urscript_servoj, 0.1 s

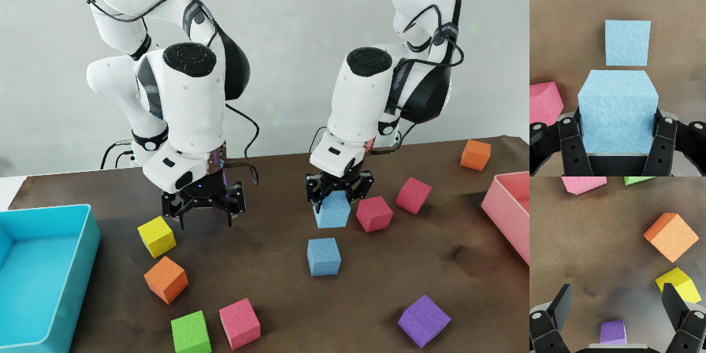R joints 9 3 12 -111 -5 116 26, 539 -202 192, 2 -5 -100, -2 -100 4, 87. L joints -11 8 -29 -111 4 121 -37, 492 69 155, 1 -4 -100, -1 -100 4, 61. Camera 963 -139 728, -71 9 -70, 12 99 0
servoj([0.1592, 0.0578, 0.2081, -1.9446, -0.0887, 2.0238, 0.4496]) # right
rq_move(2) # right
servoj([-0.1853, 0.1417, -0.5047, -1.9446, 0.0752, 2.1134, -0.6482]) # left
rq_move(76) # left

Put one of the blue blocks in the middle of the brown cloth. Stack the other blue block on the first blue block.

servoj([0.1539, 0.0448, 0.2082, -1.9561, -0.0384, 2.0295, 0.3984]) # right
rq_move(0) # right
servoj([-0.2177, 0.2986, -0.4901, -1.7844, 0.1731, 2.0528, -0.7130]) # left
rq_move(193) # left
